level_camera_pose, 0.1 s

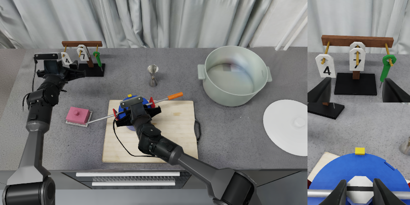R -80 727 382, -28 56 78, 94 -1 34, 28. L -320 631 513, 2 41 91, 100 0 -2, 50. Camera 870, -1 87 48, 100 1 0
R480682346472556578594499534028 L420658378502541591600500498050

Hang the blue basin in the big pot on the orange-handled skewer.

R480681346472556578594499534018
